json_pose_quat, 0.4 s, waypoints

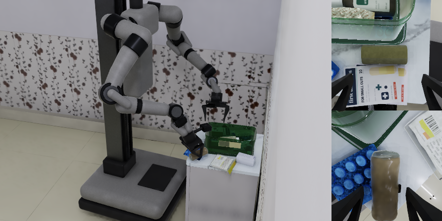R 385 -147 38, 28 32 -91, 76 -65 0, 54. L 392 107 75, 12 -56 -82, -98 -21 0, 89. Base. Camera 849 -1648 1091, -34 82 -47, 92 38 0
{"right": {"position": [0.385, -0.147, 0.038], "rotation": [0.088, -0.887, -0.408, -0.197], "gripper": 0.054}, "left": {"position": [0.392, 0.107, 0.075], "rotation": [0.188, 0.743, -0.600, 0.232], "gripper": 0.089}, "base": [0.000, 0.000, 0.000]}

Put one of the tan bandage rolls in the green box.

{"right": {"position": [0.389, -0.142, 0.031], "rotation": [0.088, -0.887, -0.408, -0.199], "gripper": 0.049}, "left": {"position": [0.397, 0.099, 0.066], "rotation": [0.189, 0.744, -0.597, 0.234]}}
